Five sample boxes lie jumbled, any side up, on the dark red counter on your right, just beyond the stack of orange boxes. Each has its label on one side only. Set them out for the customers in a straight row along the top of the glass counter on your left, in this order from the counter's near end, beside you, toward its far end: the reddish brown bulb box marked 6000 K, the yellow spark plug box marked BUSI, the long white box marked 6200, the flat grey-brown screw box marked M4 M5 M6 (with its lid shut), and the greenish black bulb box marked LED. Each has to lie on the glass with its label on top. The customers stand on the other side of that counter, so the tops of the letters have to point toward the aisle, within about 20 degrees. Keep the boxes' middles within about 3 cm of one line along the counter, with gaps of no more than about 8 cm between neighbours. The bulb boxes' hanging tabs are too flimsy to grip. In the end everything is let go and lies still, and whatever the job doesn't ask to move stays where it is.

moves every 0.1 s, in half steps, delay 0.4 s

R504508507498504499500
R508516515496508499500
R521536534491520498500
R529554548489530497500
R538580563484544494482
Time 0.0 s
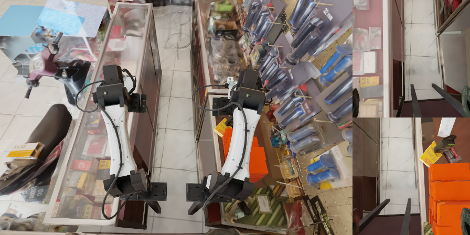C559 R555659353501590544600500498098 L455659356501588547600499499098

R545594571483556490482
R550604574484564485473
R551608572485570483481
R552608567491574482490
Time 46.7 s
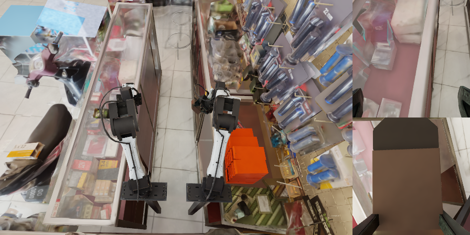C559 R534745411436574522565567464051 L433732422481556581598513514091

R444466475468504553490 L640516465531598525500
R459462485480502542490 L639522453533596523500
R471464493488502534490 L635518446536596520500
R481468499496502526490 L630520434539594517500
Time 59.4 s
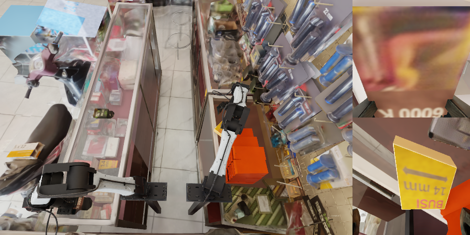C559 R581754397485597483572500431097 L389750273518598502501498600052

R529562474 L507546502501506506490
R526580465494498500500 L522552505502506500490
R519590462494496500500 L533556508504506493490
R503584464492496502500 L531544509504506493490
R492572469490494502500 L527532508504506493490
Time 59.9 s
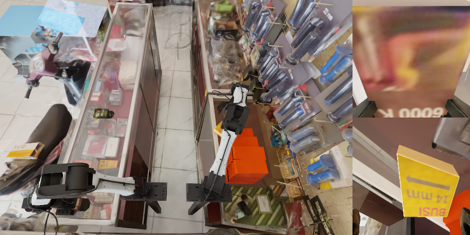C559 R582757399486598487572501431097 L385752272512599501501499600052

R492552475492496502500 L525518508502504493490
R495540481492496502500 L522514507503504495490
R495528481492496502500 L520510507503504495490
R496522484494496501500 L522508507503504495490
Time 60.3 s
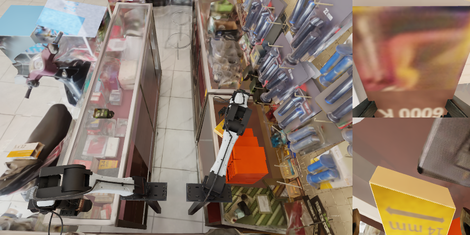C559 R586768396487598488572501430097 L385760272511599501501499600052

R500512492 L522508507502504493490
R500508492 L523508509502504493490
R500508492 L522508507503504495490
R500508492 L520506505503504495490
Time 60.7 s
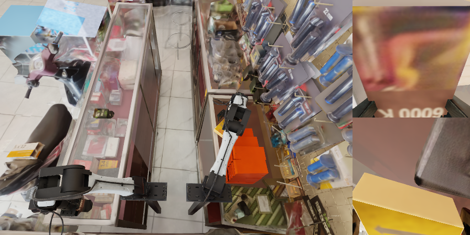C559 R585773395486598486572500430097 L385761272511599501501499600052

R500508492 L516504506503504495490
R498508492498498500495 L514504505501502496538
R498508492498500500495 L513502503501500496538
R498508492 L505500503501500498522
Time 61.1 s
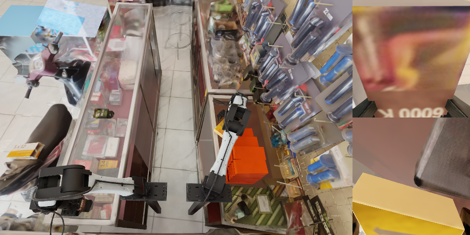C559 R585773394486598486572500431097 L386761272511599501502499600052

R499506494 L492496500
R500504498 L490498500
L490498500
R500498500500500500495 L487484499499500504500
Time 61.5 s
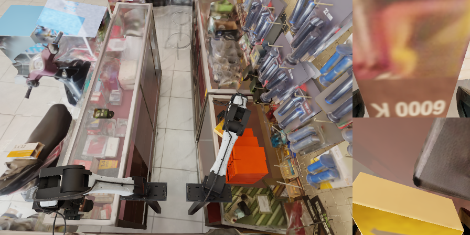C559 R585773394486598485573500432093 L389762273514599501503499600088

R500498500500500500495 L483472498500500506500
R500498500500500500465 L481446499500500508500
R500498500500500500467 L475422498499500511500
R496488507502500500480 L467388500498502515500
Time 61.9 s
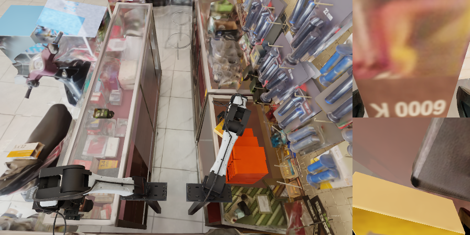C559 R585774393486598485573500432092 L389762273514599501503498600088

R493480514502500500480 L465368501497502519500
R478462526504500499480 L487358524497510519500
R465444542506500499490 L507356546495518522500
R444420557506502499490 L531372575495530522510
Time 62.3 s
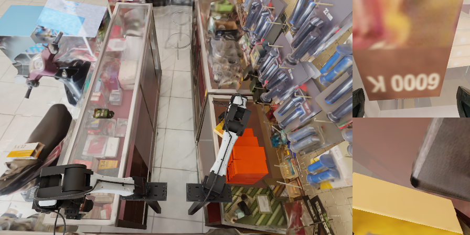C559 R585774393486598485573499432077 L392755273519598502503497600088

R426404576510500498490 L555392587495538520510
R400396569509502502490 L577420592496546517505
R381398551506504507490 L583434593497550519500
R364404516498508517490 L585450592497556521500
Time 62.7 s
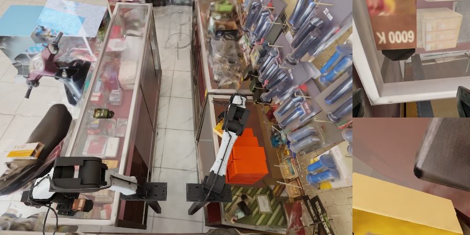C559 R583772394486597483573498432077 L393735278513599500509499600091

R359396505501510520490 L585462590500560523500
R359392488502510524490 L584476586501564522500
R359388482504508526490 L581486583503566522500
R358398478509506527490 L578494579507568521500
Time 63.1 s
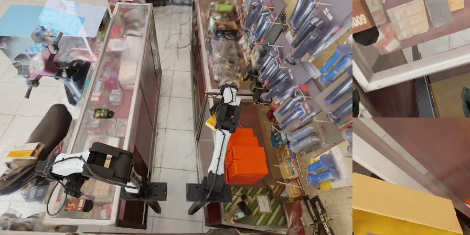C559 R565762399485596478575496434077 L407721297502600498540501592098

R356412468509502527490 L573498578510568522500
R347422458509498527490 L572500581514568521500
R340426456509496527490 L574502580516568521500
R342424463509494527490 L578502579517568518500
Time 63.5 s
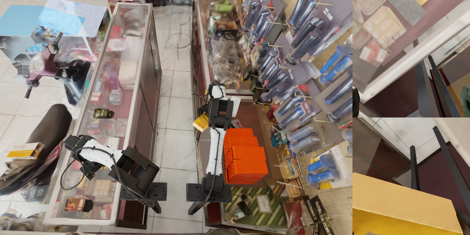C559 R547756393477593472574498433077 L420718311493600501568504573098

R347424473511494526490 L582502578518568516500
R368426484510496524490 L587502577520566514500
R386428489509498520490 L593502574519566512500
R415432497509500518490 L602502569521566509500
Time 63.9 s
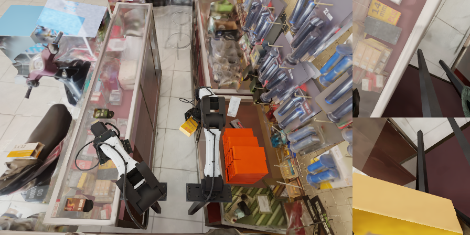C559 R522752381470590469578504438077 L435719328486598516593508535098

R435436504508502516490 L607500566520566507500
R455440509510502514490 L616502558520564505500
R467440515510504514490 L621506554519564501500
R471442516510504514490 L622512544516558500500
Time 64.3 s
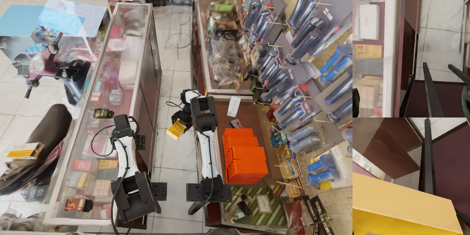C559 R507750377467589468581508442077 L448719340488595530599512502098

R471442516510504514490 L622514535514556499500
R471442516512502514490 L607518525510546498500
R471442516512502514490 L589520519507538496500
R475448515509502512490 L561520512505524497500
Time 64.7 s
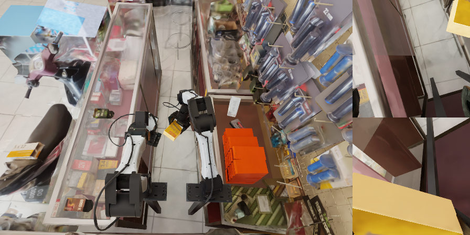C559 R504750376467588467581509442077 L467719353499590544593517467098

R482464511506502509490 L541518506503516497500
R491484504 L523512500501508498500
R497494503 L514506497501506498500
L509502496
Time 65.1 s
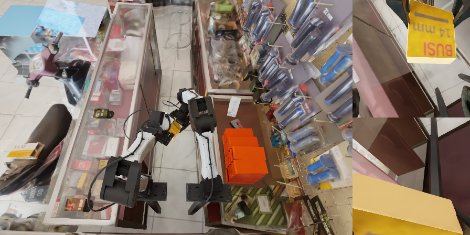C559 R501744377463588471580514442077 L485722359512586549582519445098

L509502496
R501498504 L510500498
R501498504 L510500498
R501498504 L508500498
